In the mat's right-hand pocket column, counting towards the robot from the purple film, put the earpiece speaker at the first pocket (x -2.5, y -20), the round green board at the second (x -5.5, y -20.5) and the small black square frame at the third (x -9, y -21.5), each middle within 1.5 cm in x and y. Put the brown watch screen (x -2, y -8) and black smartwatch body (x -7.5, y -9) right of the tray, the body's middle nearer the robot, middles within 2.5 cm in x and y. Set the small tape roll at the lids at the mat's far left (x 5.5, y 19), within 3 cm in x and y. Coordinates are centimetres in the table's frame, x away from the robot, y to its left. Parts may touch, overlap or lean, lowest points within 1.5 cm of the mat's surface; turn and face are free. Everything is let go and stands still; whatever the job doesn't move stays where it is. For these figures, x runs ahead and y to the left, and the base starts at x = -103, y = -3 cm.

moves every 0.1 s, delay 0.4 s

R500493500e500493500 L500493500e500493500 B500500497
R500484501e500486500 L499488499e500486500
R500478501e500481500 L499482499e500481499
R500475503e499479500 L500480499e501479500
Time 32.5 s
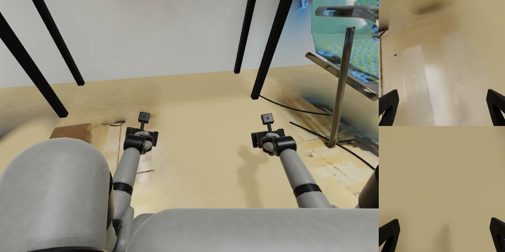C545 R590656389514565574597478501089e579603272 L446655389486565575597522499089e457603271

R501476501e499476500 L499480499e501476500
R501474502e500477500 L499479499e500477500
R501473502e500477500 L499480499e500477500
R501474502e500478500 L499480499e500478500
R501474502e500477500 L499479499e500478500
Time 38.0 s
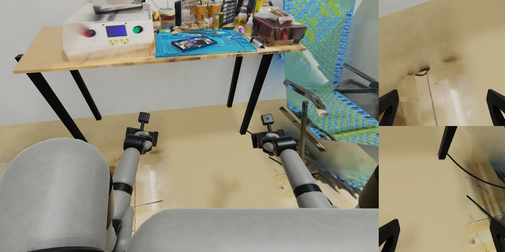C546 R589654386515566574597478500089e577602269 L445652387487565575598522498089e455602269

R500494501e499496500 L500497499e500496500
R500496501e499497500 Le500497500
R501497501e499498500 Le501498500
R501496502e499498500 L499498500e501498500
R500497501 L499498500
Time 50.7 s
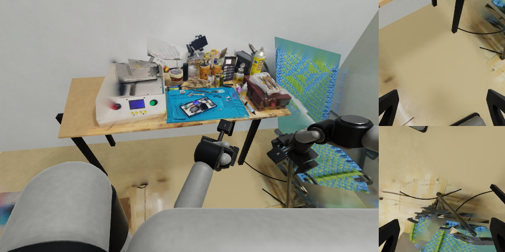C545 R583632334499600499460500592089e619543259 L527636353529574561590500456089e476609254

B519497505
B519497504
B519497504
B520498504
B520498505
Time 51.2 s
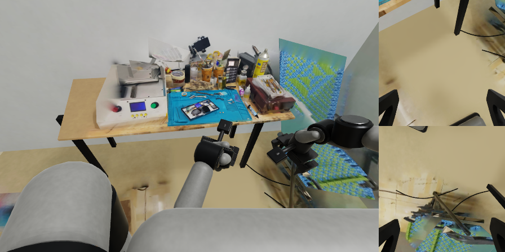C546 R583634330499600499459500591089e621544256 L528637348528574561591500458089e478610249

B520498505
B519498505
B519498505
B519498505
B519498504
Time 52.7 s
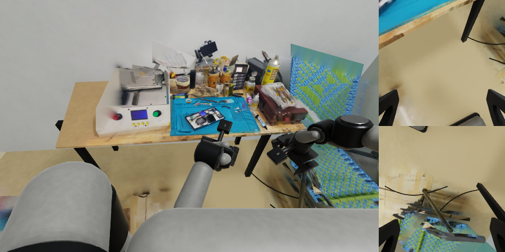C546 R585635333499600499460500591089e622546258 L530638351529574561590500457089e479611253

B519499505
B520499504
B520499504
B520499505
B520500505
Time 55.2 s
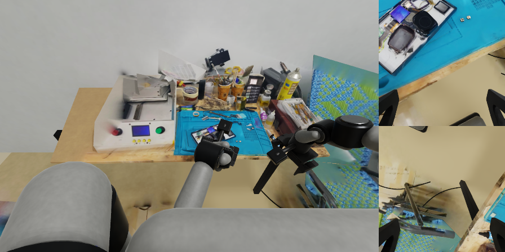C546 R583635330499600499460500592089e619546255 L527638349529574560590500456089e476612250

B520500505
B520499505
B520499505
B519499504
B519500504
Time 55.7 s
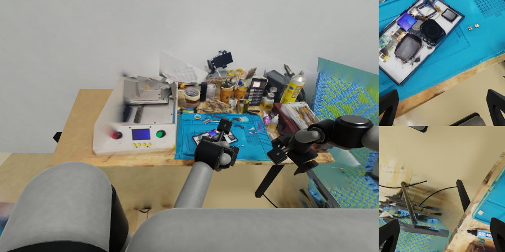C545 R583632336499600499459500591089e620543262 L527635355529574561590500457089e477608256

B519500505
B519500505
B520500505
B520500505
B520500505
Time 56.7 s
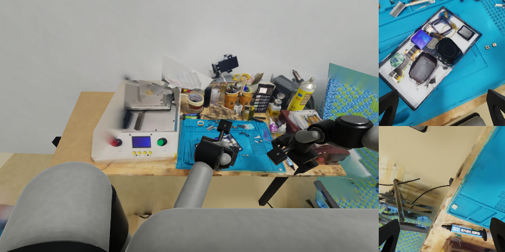C546 R588637334499600499460500592089e624547260 L532640353529574560590500456089e481613255

B520500505
B520500505
B520500505
B520500505
B519500504
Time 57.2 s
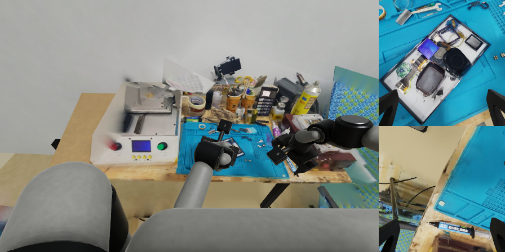C546 R587634335499600499459500591089e625544261 L531637353528574561591500458089e482610254

B519500504
B519500505
B519499505
B520499505
B520499505
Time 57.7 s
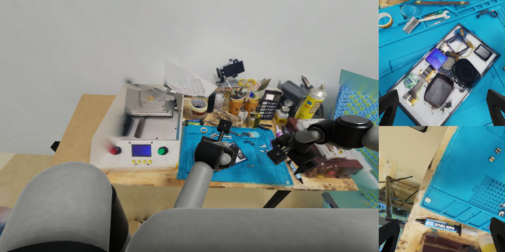C545 R587634333499600499459500591089e624545259 L531637351528574561591500458089e481611252

B520500505
B520500505
B520500504
B519500504
B519500505
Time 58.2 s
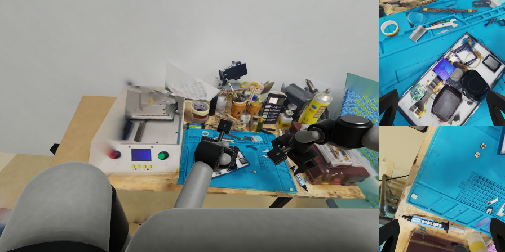C545 R585634330499600499459500591089e623545256 L530638348528574561591500458089e480611249

B519500505
B519499505
B515500503
B510500502
B505500501
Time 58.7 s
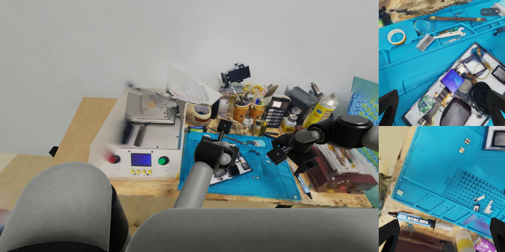C546 R586633335499600499459500591089e623544261 L530636353528574561591500458089e480609254

hold
hold
hold
R502502505501501500460 L498501503500500500461
R505506509501502500460 L496502506500500500461
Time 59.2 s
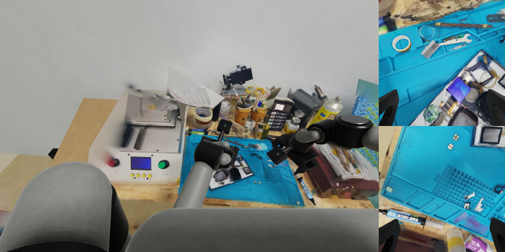C546 R585635331499600499460500592089e622546256 L530638349529574561590500457089e479611251

R510515521500504500460 L491508514500501500475
R513520532500506500471 L486509523500501500495
R512527535500507501487 L480512532500502500500
R508530533500505502500 L478515537
R503526523501503501500 L477516538501502500500
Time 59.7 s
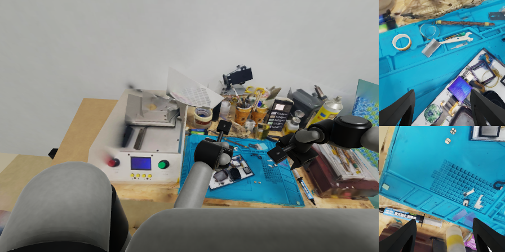C546 R587636333500600500461500592047e621549257 L529639350529575560590500457051e478611252

R498521512 L482516534
R494517504 L492516527
R497517501 L499516522
R496514500 L506509515
R496513499 L505504511
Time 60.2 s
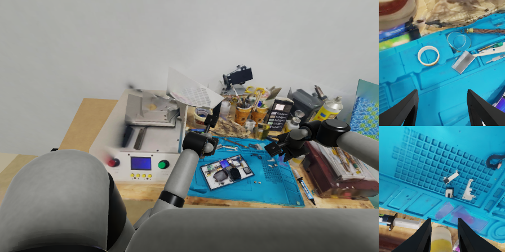C546 R594650346501600500470501595026e614567262 L519647366530575559589500455049e474609262

R496508499 L501500507
R497505499 L500499504
R497502499 L499497503
R497502499 L499498503
R497501499 L499498502
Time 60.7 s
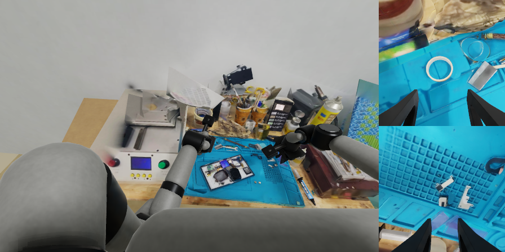C546 R594656348501600501469500595026e612572264 L519654373531575559589500454049e475607268

R497501499 L499498502
R497501499 L499498502
R497501499 L499497502
R497502499 L499498502
R498502499 L499498502
R498501499 L499498502
L499498502
L499498502
R499504498500501501500 L500501506501501500500
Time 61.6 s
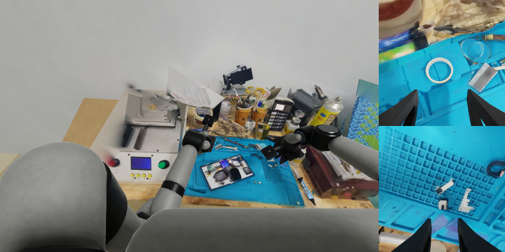C546 R594656348501600501469500595026e611572264 L519655374531575559589500454049e476606268

R499508498 L502504510
R499514497499502501500 L504509514
R499518497 L506511516
R498515498 L507510514
R497511498 L507508511
R499506500 L505504508
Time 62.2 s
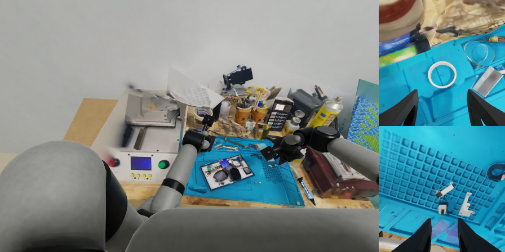C546 R593658347500600501470499595026e611573264 L519657376531575559588500453049e476605270

R499505500 L503502506
R499504499 L501500503
hold
hold
hold
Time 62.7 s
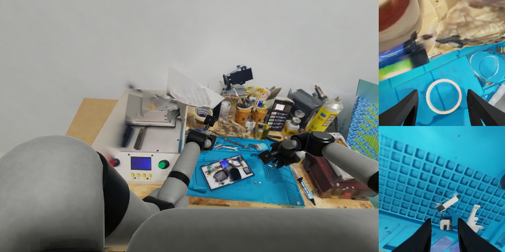C546 R593664347500600500471500596026e609576264 L522662381531574559588500453049e480602276

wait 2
R499501499500501500495 L500499500500501500495
R499501499500501500495 L500499500500501500495
R499501499500500500492 L500499501500500500492
R500501498499500500492 L500498501500500500492
R499500499499500500492 L499499500500500500492
R499499498500500500493 L499499500500500500492
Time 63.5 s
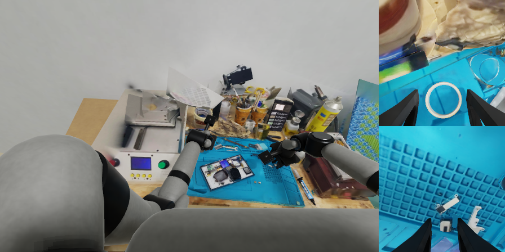C546 R593665347500600500471500596023e609577264 L522662382531574559588500453046e480602277

R499498498500500501495 L499500500500500500492
R499499498500501501495 L499500500500500500492
R501499499499501500495 L499500500500500500492
R501499499500501500495 L499500500500500500495
R501499499500500500506 L499499500500500500495
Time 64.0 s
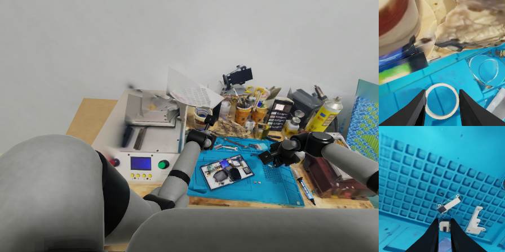C546 R593665347500600500471500596011e609576264 L522662382532574559588500453031e480602277

R502495499 L499497500500500500506
R501491499 L499495499
R501483499 L500490499
R502477500 L499488498
R504479500 L500490498
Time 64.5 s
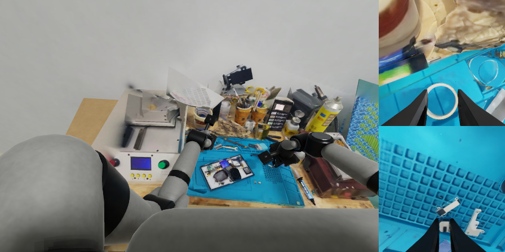C546 R593664346500600500471499596010e609576264 L523661382532574559588500453029e480602277

R505484500 L500493498
R504489502 L500499497
R504492503 L500500497
R503494502 L501501497
R503495502 L501501497
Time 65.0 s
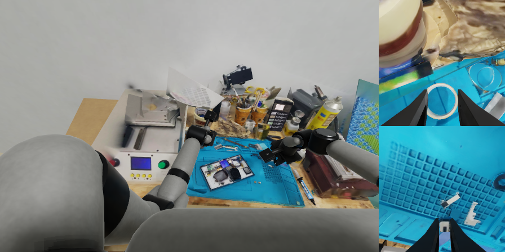C546 R592659345499600500470500595010e611573263 L522656383531573560588501453029e480602276

R503495502 L501501497
R503495502 L501501497
R503495502 L501501497
R503495502
R502496502
R501497501
R501498501
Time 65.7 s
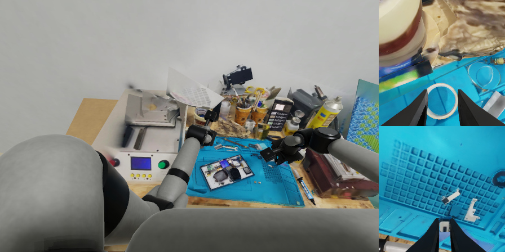C546 R592658345499600500470500595010e612572263 L522656383531574560588501453029e479602276

R501498500
hold
R505498496500499500500 L497499501499496500500
R510497493500497500500 L494499503499493500500
R520500486500493499500 L490498506500487500500
R525505479500490500500 L487498508500483500500
R519517482499493500500 L492507505500486499500
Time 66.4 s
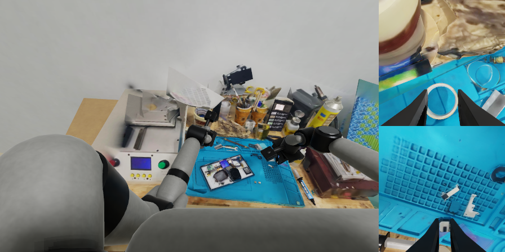C546 R593657345499600500471500596010e613571263 L522656382531574560588501453029e480602276

R512525489499496500500 L497517502499491499500
R502522495 L498518500499496500500
R495515497 L498511501
R497507500 L499502503
R498503500 L499501502
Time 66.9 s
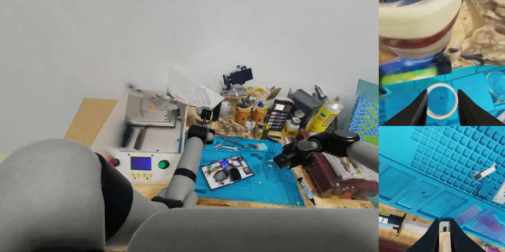C546 R602659340501600500461500592010e616567260 L518657385520574564596500471029e486602276

R498501499
R498501499 L498500501
R498501499 L498500501
R498501499 L498500501
R498501499 L498500501
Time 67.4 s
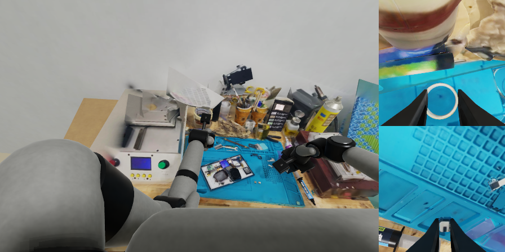C546 R602664339500600499460501592010e614570260 L518662385518575564596499473029e487601276

L498500501
L498500501
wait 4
R500500500500500500514 L499500499500500501521
R500500500500500500511 L499500499500500500521
R499499500500500500507 L500499500500500500515
L501498501
L501498501
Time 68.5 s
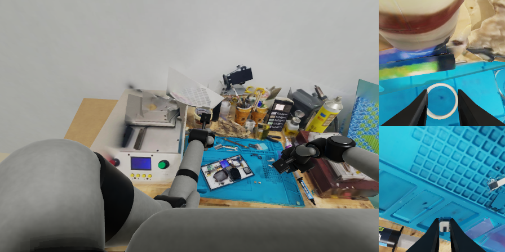C546 R602664339500600500460500592012e614570260 L517662385518575564596499474032e487601277

L501497501
L501497501
R501496500 L500492497
R501493500 L499487493
R499484500 L500481483501502500500
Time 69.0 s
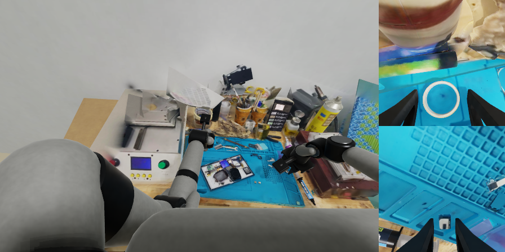C546 R602664339500600500460500592021e614570260 L517663385517575564597500474049e487602276

R501478499 L501484471500505499500
R496475499 L503488456499509499500
R491475501 L504492446499512500500
R480479504500502499500 L505489441497515501500
R474487503 L502486440495517501500
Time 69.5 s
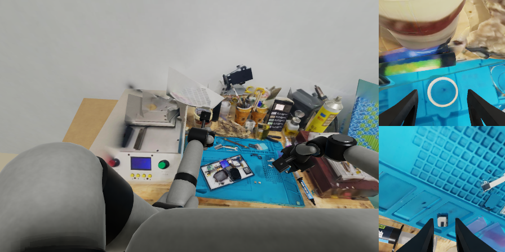C546 R601661339499600500459499591021e615568260 L516656382518574565596501473049e485604272

R464492501 L498477449494520503500
R458492503499501500500 L496471456493523504500
R452490506500502501500 L490465469493524506500
R452489507 L486459479494524508500
R454490505 L483458487494525509500
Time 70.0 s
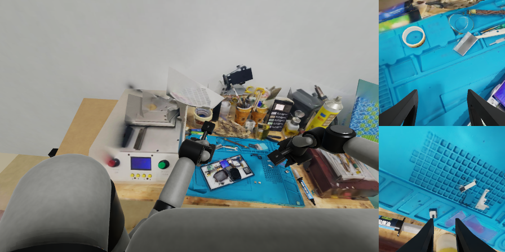C546 R593652340501600500461500592021e616565260 L517649356530577557588501452049e469609257

R456490505500501501500 L482457490494525509500
R463491505 L474459494494524510500
R469492505500501500500 L472462493494524510500
R477500502e492500512 L461470498496523510500
R481506500500501500500e493499510 L452478501497522510500e460414505
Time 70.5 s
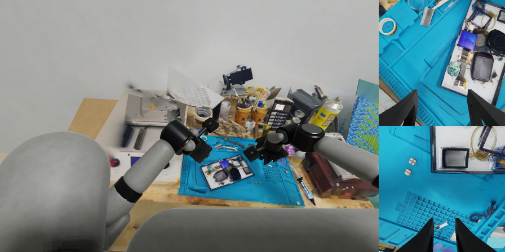C546 R571649342500600499463501593021e611572263 L511632343540586531561501421049e443595267

R492511499 L442486502497519511500e467420494
R499511500 L440486502498518510500
R501512497 L441488501499518510500
R500512495 L440494496498517510500
R499512495 L446498493498514508500
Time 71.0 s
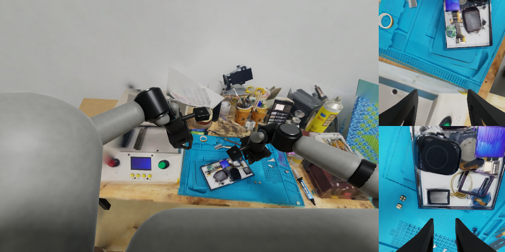C546 R558649342500600499464501593021e607575268 L495619342534594509525500403049e422561278

R500511496e500497501 L451499493498511507500
R500510496e500496502 L468500493498508505500
R500507496 L479499496499505503500
R501501502 L493499496
L497499497
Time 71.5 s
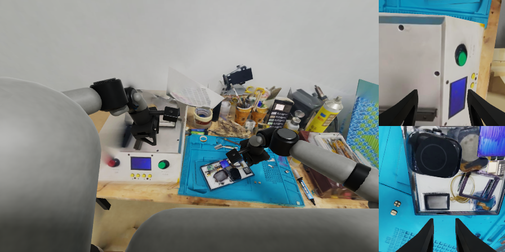C546 R559654342501600500465500594021e606577268 L468615343521598500496501400049e413540270

L500500496
R500498501 L500500496
R500498501 L500500496
R500498501 L501500496
L501499497
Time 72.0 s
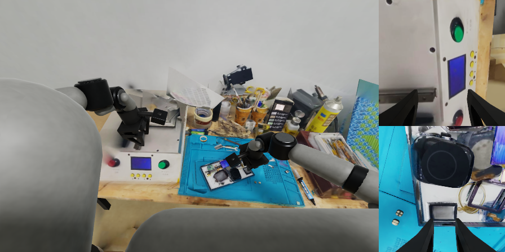C546 R559657340501600499465501594021e605577268 L460615343518598499490501401049e412536267

L501499497
L501500497
L501500496
L501500496
L501499497
L502500497
R501505501500501500521 L502500497
R501511501500501500521 L502500497
R501514499500501500513 L501499497
R500514496 L501500497
R500512495 L502500497
R500510496 L502499497
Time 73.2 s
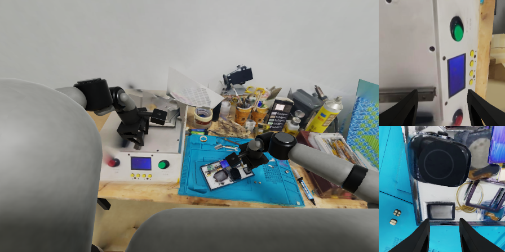C546 R559658341501600499465501594034e605577268 L460615343518598499490501401049e412536267

R500505498 L502499497
R499503498 L502500497
R499502498 L501500497
R500502498 L501500497
R500502498 L501500498
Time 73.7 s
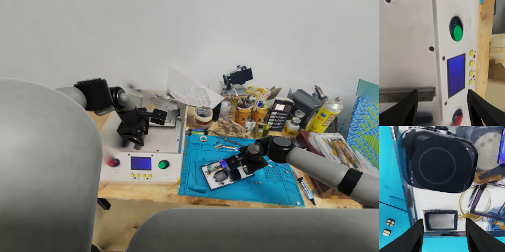C546 R560662341501600500466500594041e604579268 L460615342518598499490501401049e412536267

R500502498 L501499498
R500502498 L501499498
R500501498 L501500498
R500501498 L501500498
L501499498
L502499498
L501500498
L501500498
R500501499 L501499498
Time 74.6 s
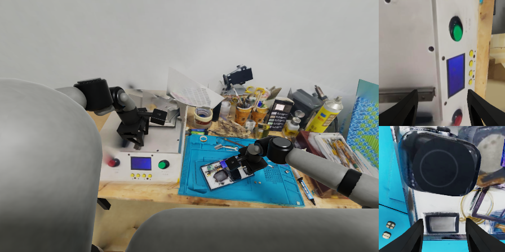C546 R560663340501600500466500594041e604579268 L460615342518598499490501401049e412536267

R500502499 L502499498
L502499498
L501500498
L501500498
L501499498
L501499498
L501500498
L501500498
L501499498
L501499498
hold
R500500499500500501495
R500500500500500500495
R501500500500500500495
R501500500500500500492
R500500500500500500495
R500500500500500500492
R501500500500500500492
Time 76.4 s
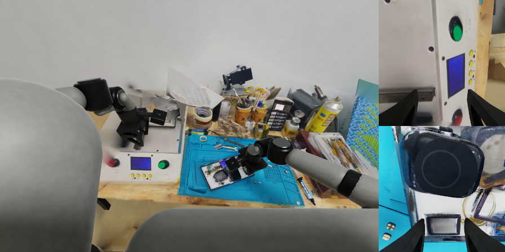C546 R560664340500600500466500594038e604579268 L460615342517598499490501401049e412536267

R501500500500500500495
R500500501500501500495
R500496501500501500506
R500493502
R499485504
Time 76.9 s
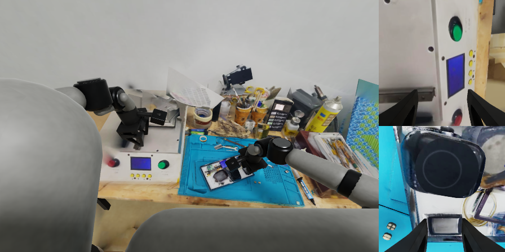C546 R560664340501600500465501594033e604579268 L460615342517598499490500401049e412536267

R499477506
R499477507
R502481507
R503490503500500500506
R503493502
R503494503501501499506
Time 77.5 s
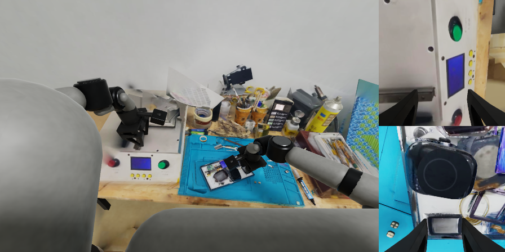C546 R558660340499600499465501594031e604579268 L460615342517598499490500401049e412536267

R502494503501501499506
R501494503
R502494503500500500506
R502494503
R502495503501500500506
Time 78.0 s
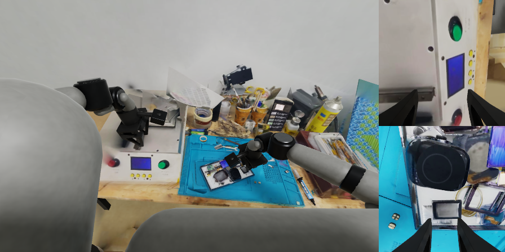C546 R558658341500600499465501594024e605577268 L460615342517598499490500401049e412536267

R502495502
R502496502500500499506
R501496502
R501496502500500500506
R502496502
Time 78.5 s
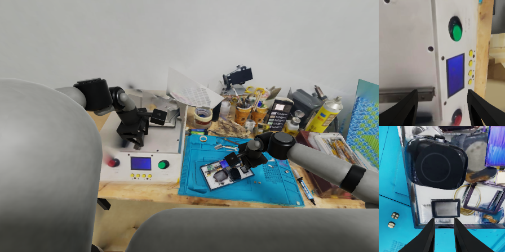C546 R558658341500600499465501594018e605577268 L460615342517598499490500401049e412536267

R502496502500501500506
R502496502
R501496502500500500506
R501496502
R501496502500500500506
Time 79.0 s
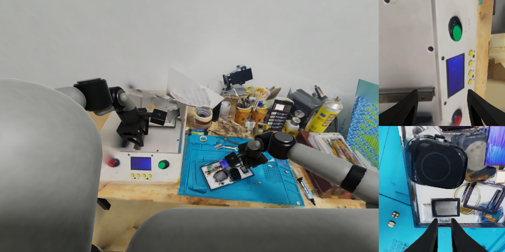C546 R558658341500600499465500594012e605577268 L460615342517598499490500401049e412536267

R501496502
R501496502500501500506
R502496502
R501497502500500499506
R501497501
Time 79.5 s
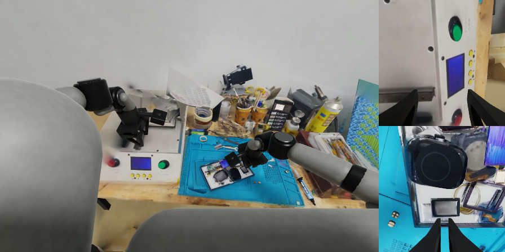C546 R558657341500600499465500594007e605577268 L460615342517598499490500401049e412536267

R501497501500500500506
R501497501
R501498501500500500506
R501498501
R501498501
